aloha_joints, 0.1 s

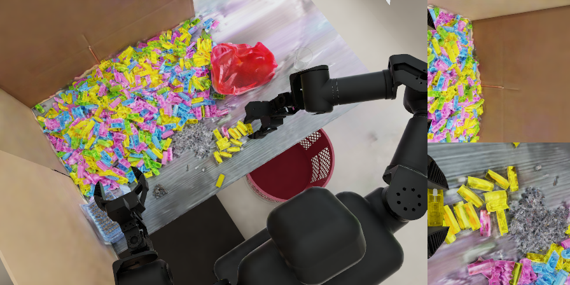R joints -92 -62 108 -119 -63 42 18, 408 -141 54, 14 48 -87, 95 -30 -1, 44. L joints 2 20 28 -151 46 75 6, 471 297 252, 94 -14 -30, -14 -99 2, 94. Camera 147 167 1326, 22 -14 -97, -54 -84 -1
[0.043, 0.357, 0.490, -2.641, 0.809, 1.308, 0.105, 1.00, -1.604, -1.074, 1.878, -2.077, -1.107, 0.729, 0.322, 0.47]

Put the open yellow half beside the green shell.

[0.043, 0.357, 0.490, -2.641, 0.809, 1.308, 0.105, 1.00, -1.589, -1.119, 1.872, -2.056, -0.978, 0.683, 0.453, 0.35]
